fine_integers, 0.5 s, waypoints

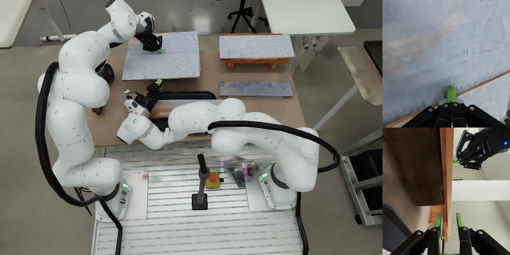R 461 149 129, 87 -49 0, 1 1 100, 29. L 664 142 139, -1 -50 -86, -3 -86 50, 0. Camera -229 18 1069, 42 -1 -91, -6 -100 -2
46131,14941,12915,14034,8323,8178,2871,66405,14188,13936,26151,-357,12,26

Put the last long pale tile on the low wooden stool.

46131,14941,12913,14038,8320,8180,2815,65870,14080,13818,26113,-385,-119,0
